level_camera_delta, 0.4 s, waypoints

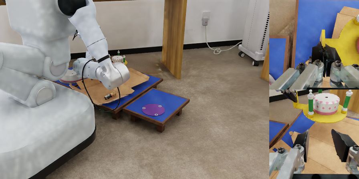R -187 669 1638, 33 32 89, 94 1 -35, 36. L -196 689 1828, 36 79 50, 82 0 -57, 4. Camera 959, 0 46 89, 100 0 0

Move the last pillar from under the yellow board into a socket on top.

R609547396466498511501 L419544382500507501496
